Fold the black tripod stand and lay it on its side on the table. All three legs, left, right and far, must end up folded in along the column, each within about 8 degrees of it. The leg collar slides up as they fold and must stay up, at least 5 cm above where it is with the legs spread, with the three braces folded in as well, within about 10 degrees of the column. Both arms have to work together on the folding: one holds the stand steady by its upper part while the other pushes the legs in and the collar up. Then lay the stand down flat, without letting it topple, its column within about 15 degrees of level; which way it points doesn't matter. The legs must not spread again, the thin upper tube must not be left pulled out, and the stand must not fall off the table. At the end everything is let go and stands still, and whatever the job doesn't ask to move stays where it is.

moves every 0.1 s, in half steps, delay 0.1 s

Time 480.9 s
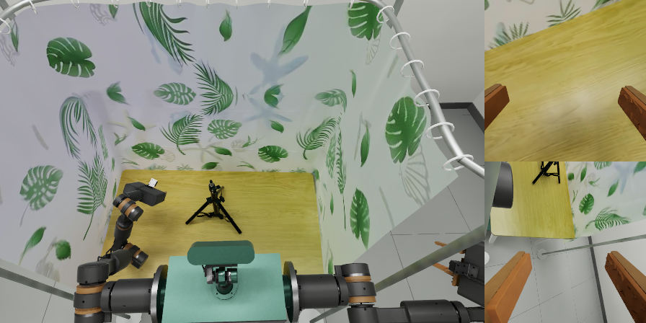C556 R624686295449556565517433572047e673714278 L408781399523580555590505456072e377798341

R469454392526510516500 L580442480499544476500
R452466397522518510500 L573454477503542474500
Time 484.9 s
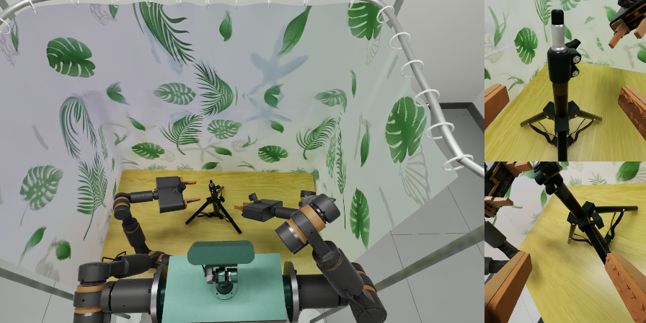C556 R496765370420548537560556557047e543660316 L454758384593526527528501404072e402807329

R502620507524470489500e498596642
R505612507525470492500e518596633
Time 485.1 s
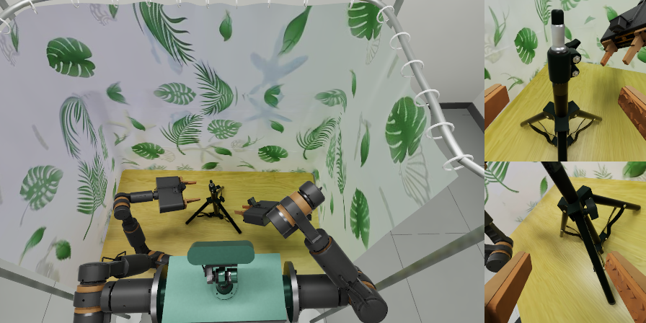C556 R496780371418548530553544572047e541672334 L454758384593526527528501404072e402807329

R507602508522474495500
R508588506521478496500
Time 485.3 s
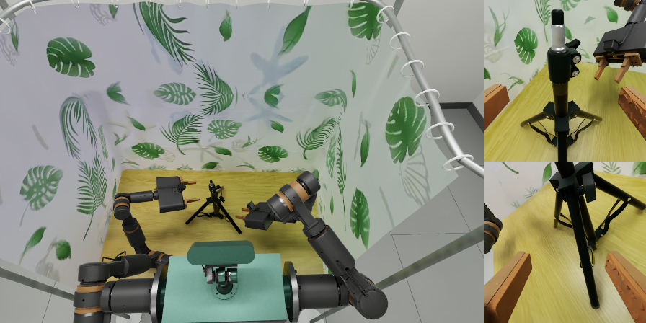C556 R496790372416547526545536582047e542682345 L454758384593526527528501404072e402807329

R509576505517480498500e526578573
R509556505511486499500e531556554
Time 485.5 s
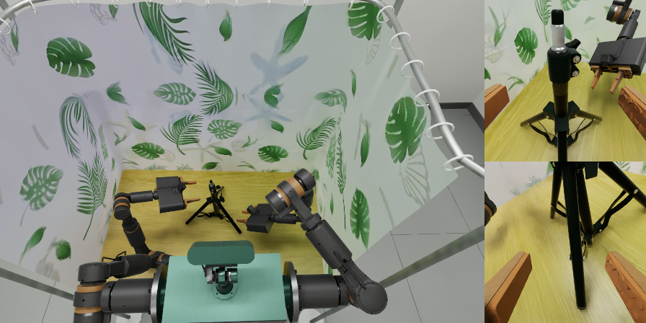C556 R497796372414546523540531586047e543688351 L454758384593526527528501404072e402807329

R508538506507494501500
R505520504
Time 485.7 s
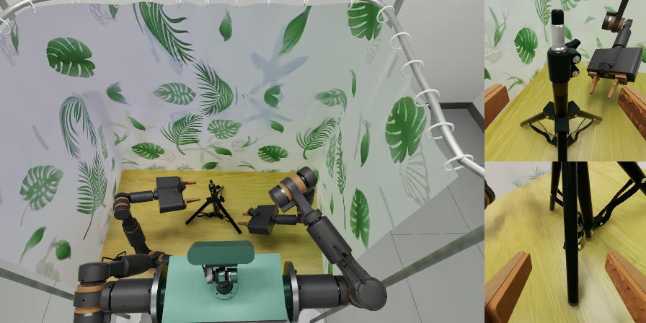C556 R498801372413545521536528589047e545694357 L454758384593526527528501404072e402807329

R502508501
hold
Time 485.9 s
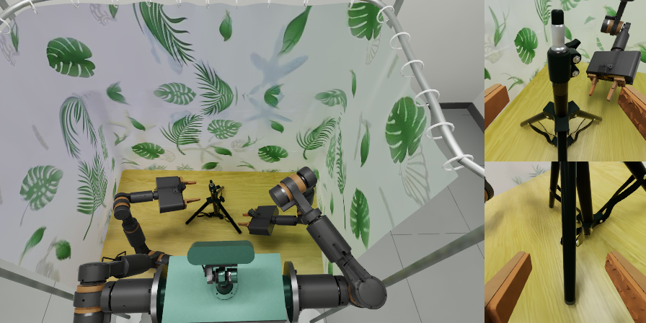C556 R498803372413545520535527590047e546696358 L454758384593526527528501404072e402807329

hold
R485506509500500500500 L521504506
R471512517500498500500 L538508513
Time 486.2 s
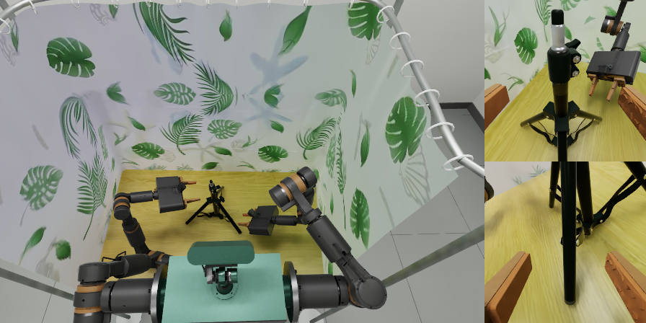C556 R497803373413544520535527590047e546696358 L454759385592526528529501404072e402807329

R458518517 L554510516
R451522517500498500500 L563514518
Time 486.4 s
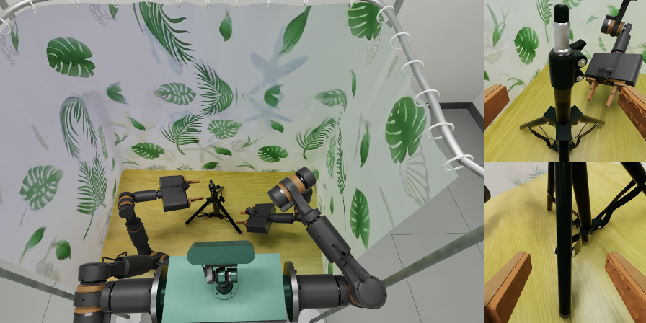C556 R493805375413544520534526591047e544697358 L460760387592526528529501404072e406807328

R454522512 L556514514
R462520508e501514506 L546512509
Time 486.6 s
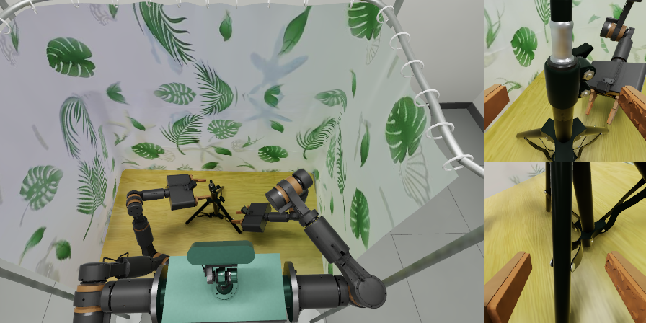C556 R488807377412544519533525591047e543699358 L466761389592526528528501404072e409807327

R473514504e508508506 L531510507
R483506505 L520506504
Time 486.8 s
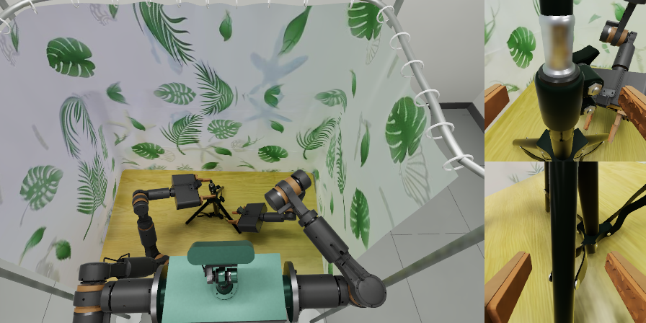C556 R485808377412544519533526591047e542700358 L470762389593526527528501404072e411807326

R493504502498500499463 L509504502500500500460
R499502502498500499463 L503500500500500500460
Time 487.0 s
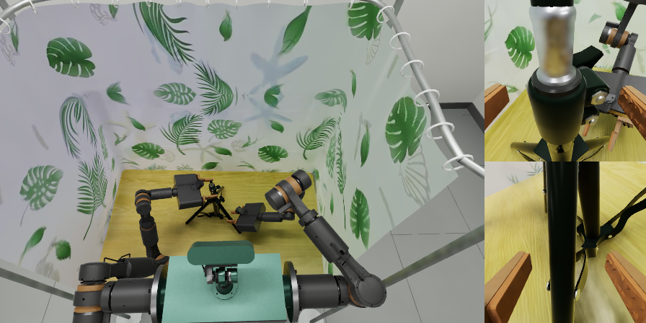C556 R484809378412544519533526591043e543701358 L471763390592526528528501404068e411807326

R502500501500502500472 L500500500500500500460
R500500500500502500483 L500500500500500500460
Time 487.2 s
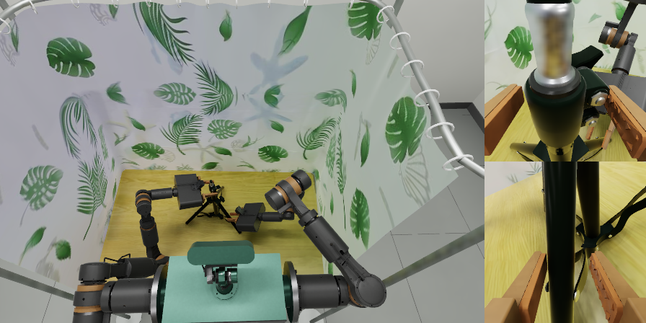C556 R484809378412544519533526591022e542701358 L471763390592526528529501404046e412807326

R500502500500500500494 L500500500500500500460
R502500501500500500494 L500500500500502500462
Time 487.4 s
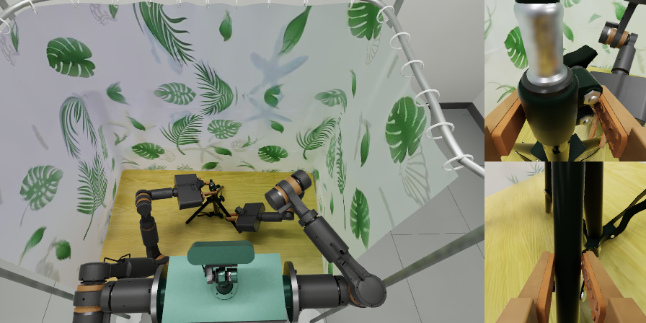C556 R484809378412544519533526591016e542701358 L471763390592526528528501404038e412807326

R502500501500502500495 L500500500500500500462
R500500500500500500505 L502500501500500500462
